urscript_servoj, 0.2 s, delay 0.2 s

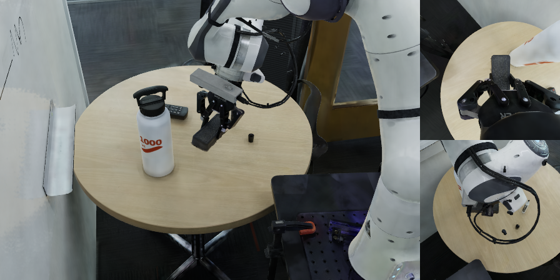R joints -35 27 -22 -125 49 140 30, 420 343 141, -20 29 -94, 61 79 11, 47. Camera -588 398 1010, 74 -4 -67, -6 -100 -1
servoj([-0.6029, 0.4656, -0.3858, -2.1778, 0.8579, 2.4369, 0.5206])
rq_move(116)

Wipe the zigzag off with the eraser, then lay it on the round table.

servoj([-0.6825, 0.7700, -0.3542, -1.9217, 0.8826, 2.3789, 0.6222])
rq_move(233)
